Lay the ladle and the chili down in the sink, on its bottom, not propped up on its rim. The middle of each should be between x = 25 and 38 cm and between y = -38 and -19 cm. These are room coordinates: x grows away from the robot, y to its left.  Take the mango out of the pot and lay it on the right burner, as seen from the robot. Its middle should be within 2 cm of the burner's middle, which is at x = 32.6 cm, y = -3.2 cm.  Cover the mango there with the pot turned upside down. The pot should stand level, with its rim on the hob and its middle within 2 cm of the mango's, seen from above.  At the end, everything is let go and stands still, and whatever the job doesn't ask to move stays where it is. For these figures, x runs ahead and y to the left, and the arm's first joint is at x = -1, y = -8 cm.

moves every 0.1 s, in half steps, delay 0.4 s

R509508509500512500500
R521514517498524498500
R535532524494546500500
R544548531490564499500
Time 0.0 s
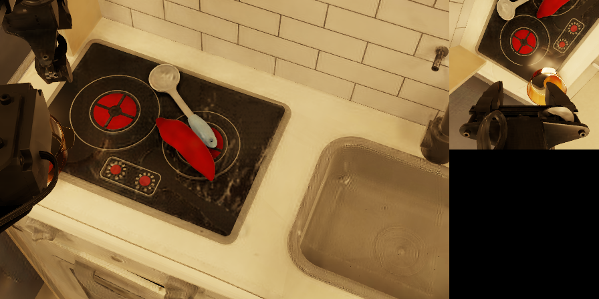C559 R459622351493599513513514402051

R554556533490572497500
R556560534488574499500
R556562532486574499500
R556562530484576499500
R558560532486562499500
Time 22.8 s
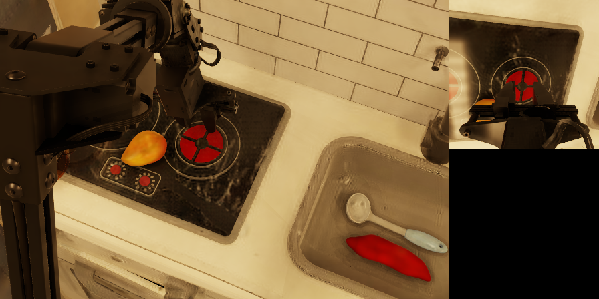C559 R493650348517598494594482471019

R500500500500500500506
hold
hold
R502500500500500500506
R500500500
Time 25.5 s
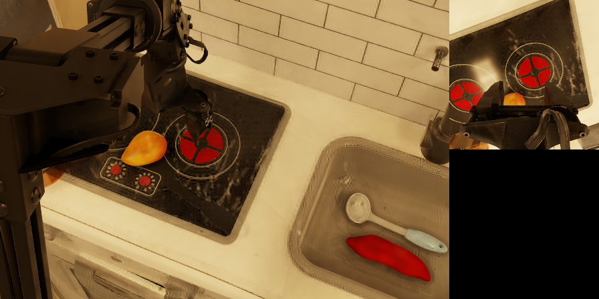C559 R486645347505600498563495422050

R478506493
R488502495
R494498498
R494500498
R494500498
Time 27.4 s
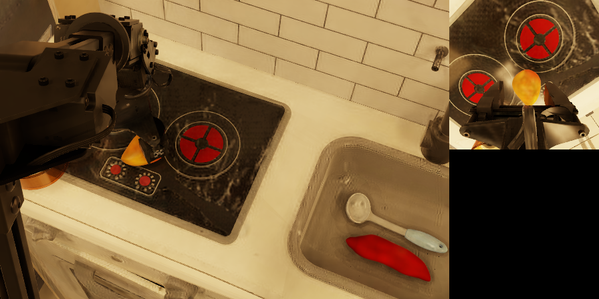C559 R477653343501600501546501411050

R502504498498498500488
R502504498498498500490
R502504498498500500490
R502504498498500500490
R500504496
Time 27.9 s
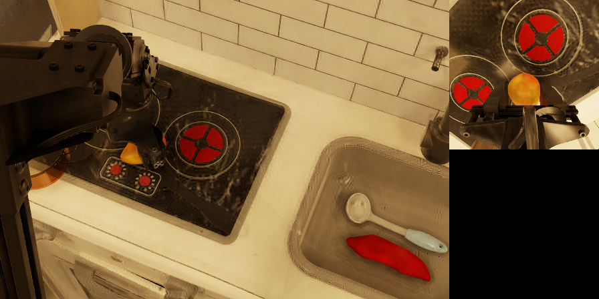C559 R477655343500600501547500411038

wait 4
R508486504502502500506
R513472509
R533464514504500498500
R551462515
R575480519504502496500
R587502517502504498500
R571516512502506498500
R552522509502506498500
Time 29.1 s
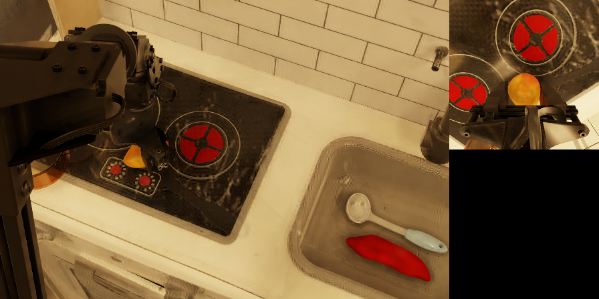C559 R480653342499600497549498413038

R524516507502504500500
R509508509504504500500
R506502504504504500514
R508500504502502498513
R506500502500502500508
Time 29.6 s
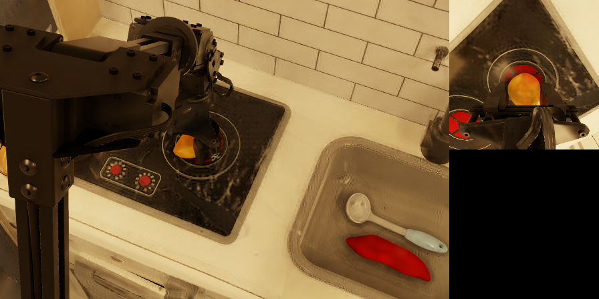C559 R493655345500600498547499412038

R506496502
R506492504
R506492504
R504494504
R502496502
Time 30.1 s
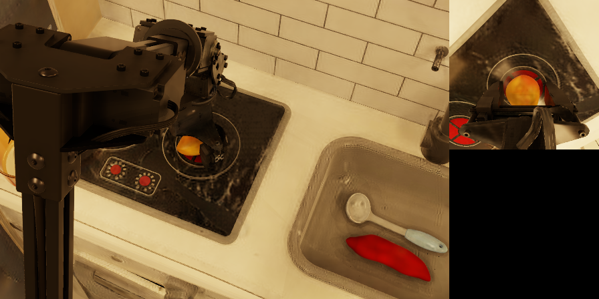C559 R493656345500600498547499412051

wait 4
R494482502
R488466503
R478446501500506502500
R472432498500512506500
R466444496499534516473
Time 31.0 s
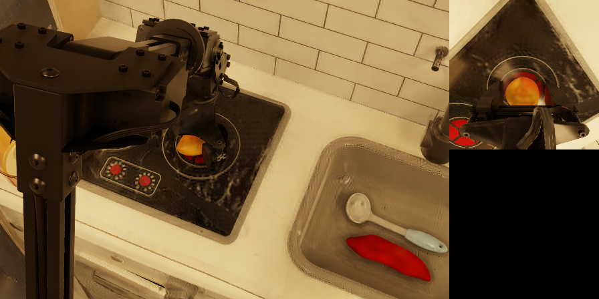C559 R494656346500600499546499411051

R462462496494558526473
R462486492484568535486
R460502492480574539500
R463506486471576540500
R463506482467576542500
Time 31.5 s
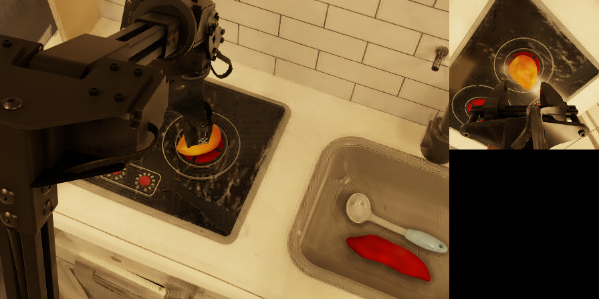C559 R488644344488599497521499402026

R465504484463572542500
R467500488461570544500
R467502488455568545500
R469502486453564545500
R469502486449560547500
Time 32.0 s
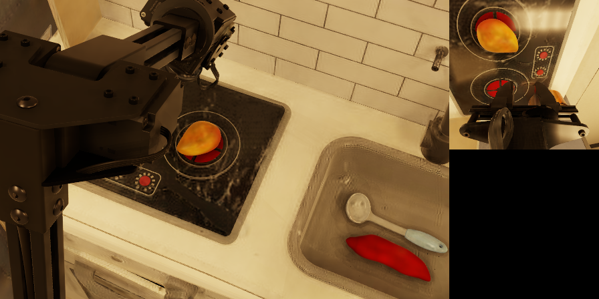C559 R477642344451587498458474413025

R469500488445556549500
R467504490447552547500
R467506490447546545500
R464516492460530532500
R464528496475518518500
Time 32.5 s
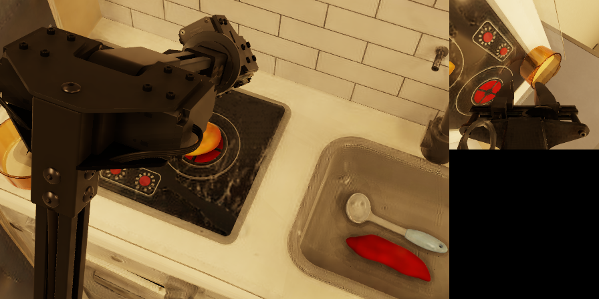C559 R468641342420559506443425467025

R470526496487508509500
R476522495496500504500
R484512497
R490506497
R492504498
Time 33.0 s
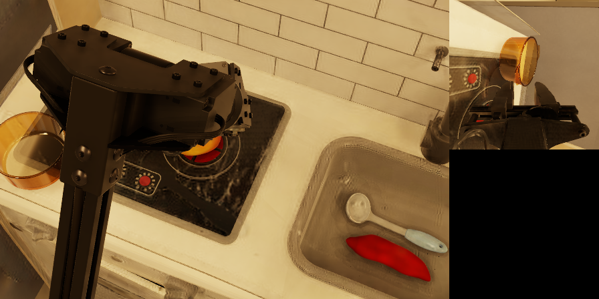C559 R462644341409540515461408504025

R492502498
R492502498
R494502498
R496502498
hold
hold
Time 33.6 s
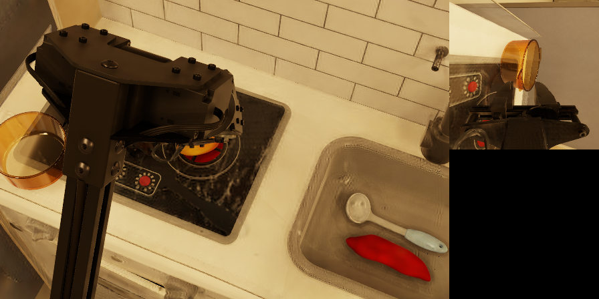C559 R461645341409539514461408504025

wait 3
R496504500
R490508499
R484510499
R482510499
R484508499
R486506501
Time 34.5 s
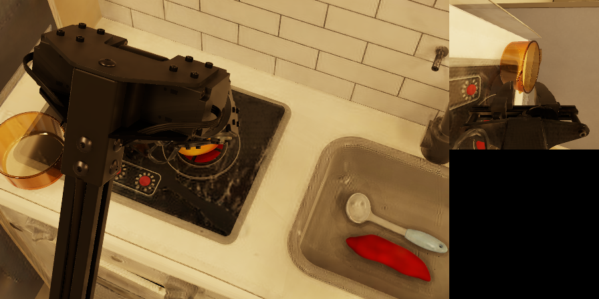C559 R459646341409539514461408504025

R486490503
R486474505
R486472505500500500475
R486472505502500498476
R488474503502500500490
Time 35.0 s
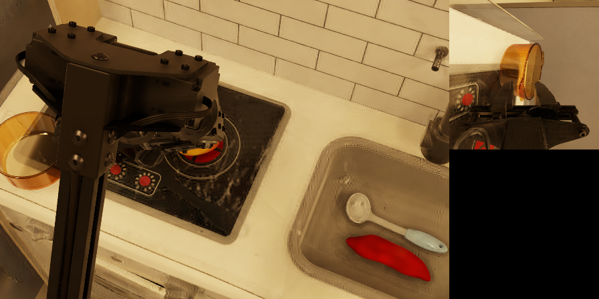C559 R456647341409539514461408505025

R490476503
R496474500498498500500
R498468496
R498468496
R500466498
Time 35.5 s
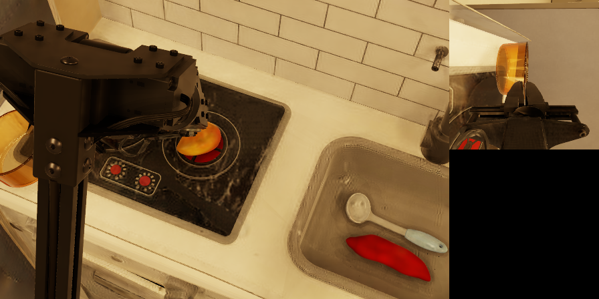C559 R452642342409538513462408505002

R500478498
R500490498
R500494496
R500496496
R500496498
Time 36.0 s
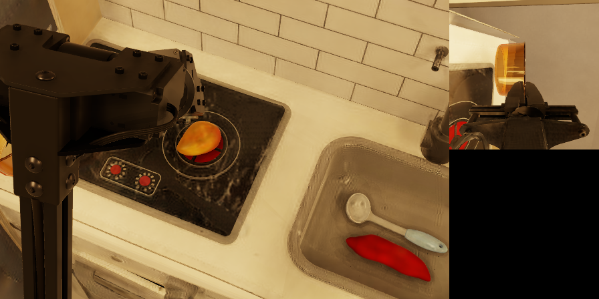C559 R452636343409539516461408505002

R500494498
R500496498
hold
hold
hold
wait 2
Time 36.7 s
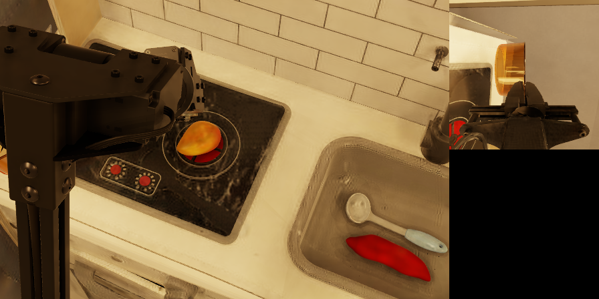C559 R452636342409539515461408505002

R512492507501494488499
R521484513500488474499
R531468514495478452499
R541452515490470435499
R541458517489474421499
R539470516487480413499
R533484514487486411499
R527496514488492409499
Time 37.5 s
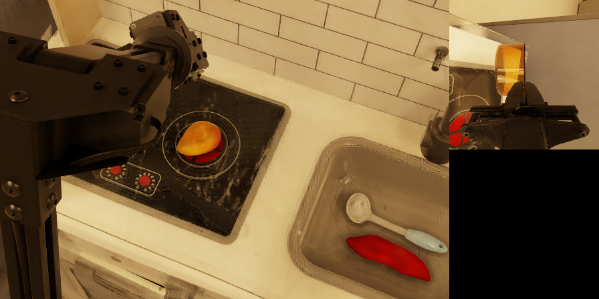C559 R459632341426567495433426507002

R521500513494496409499
R519502513500496410499
R520510507502494408499
R520520503504492408499
R520532505506486410499
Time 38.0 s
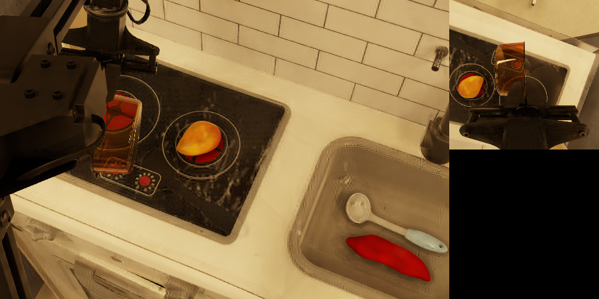C559 R472628344501598479400503509002

R522538507508482410499
R520554503503480426499
R518564503500480442499
R516568505500488468499
R514568505499496490499
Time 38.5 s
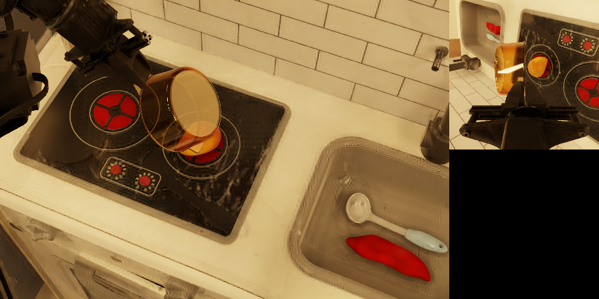C559 R482629348576563489438577513002

R510554503
R506542500
R502530500
R502520498
R502512500
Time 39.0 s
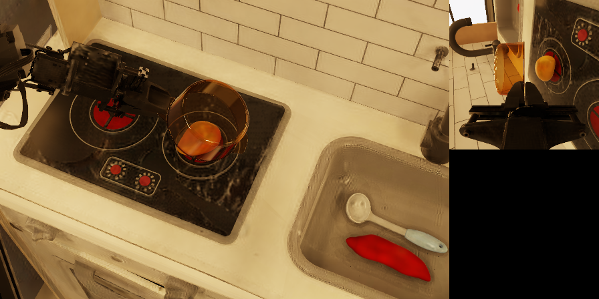C559 R485642348592539496461592510002

R504508502
R504506502
R502506502
R502506502
R502506502
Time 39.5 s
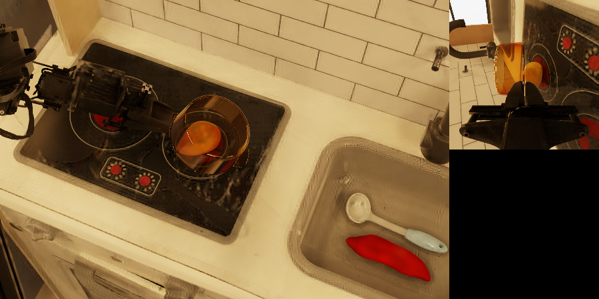C559 R486646347592539495462592508002

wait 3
R500502500498500500540
R500500500500500500540
R500500498500500500538
R500500498498500500519
R500500500500500500507
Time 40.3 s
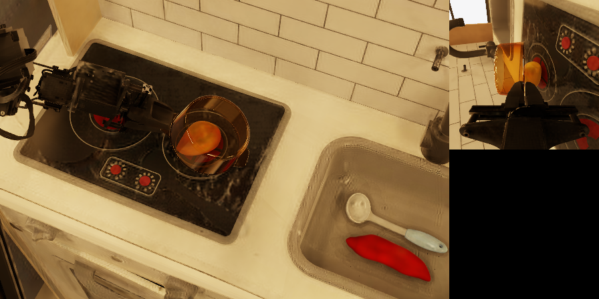C559 R486647348592539495461592508013

hold
hold
hold
R498500496497500510500
R496500494497500518500
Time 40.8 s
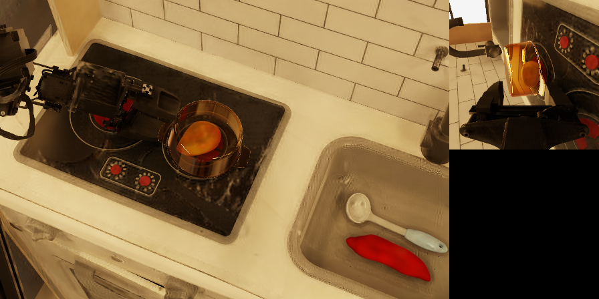C559 R486647348592539496461592508051

R492502498499502522500
R490500499501504524500
R480498507503500524500
R471494510505498522500
R469482508503500516500
R470470504499502510500
R472454500500502506500
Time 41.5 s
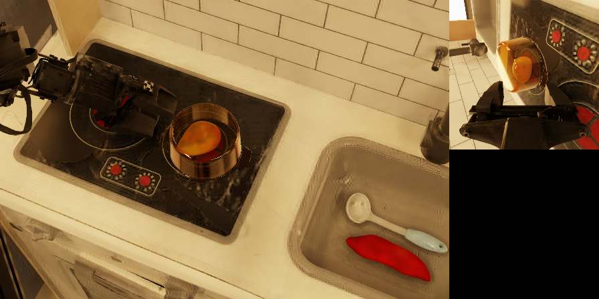C559 R483648349584555498446584508051

R470438504
R476440505
R480450505
R486472501
R490490499
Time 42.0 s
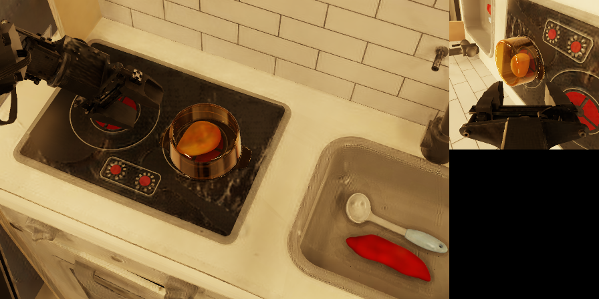C559 R478641350579561496440579507051

R492496498
R492498498
R494498496
R496498498
hold
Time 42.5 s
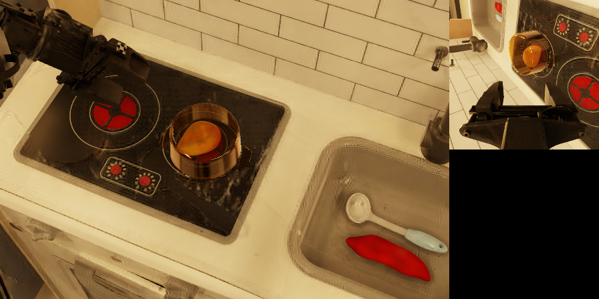C559 R477635351579561498439579508051

hold
hold
hold
hold
hold
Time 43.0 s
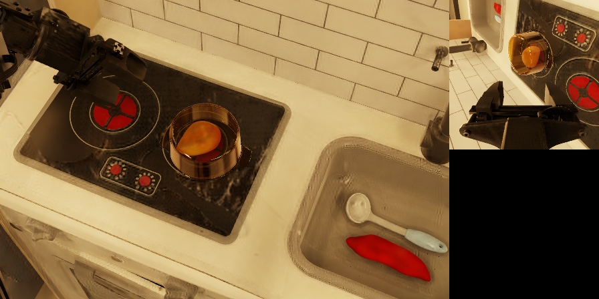C559 R476635351579562498439579508051

hold
hold
hold
hold
hold
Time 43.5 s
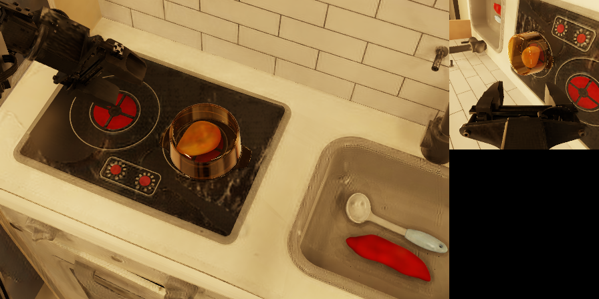C559 R476635351579562497439578508051

hold
hold
hold
hold
hold
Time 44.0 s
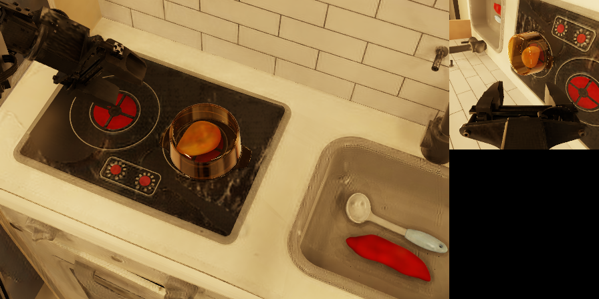C559 R476635351579562497439578508051

done
